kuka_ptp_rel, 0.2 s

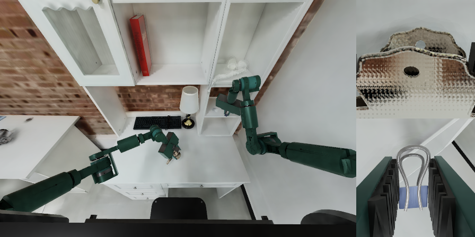R joints -49 90 94 -93 -22 113 36, 607 -323 309, 36 -26 -90, -59 -81 0, 18. L joints 40 96 -34 -50 -52 67 58, 433 13 70, -3 -41 -91, -91 38 -14, 66. Torso joints 19. Base. Camera 59 0 837, 68 1 -73, 1 -100 0

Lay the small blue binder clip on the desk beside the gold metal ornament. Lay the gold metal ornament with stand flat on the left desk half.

R: PTP_REL {A1 -0.13, A2 -0.17, A3 0.10, A4 -0.28, A5 0.07, A6 0.14, A7 -0.08}
R: GRIP(0.0)
L: GRIP(24.5)
SET_base({forward 0.1, left 7.1, turn_left -0.04})
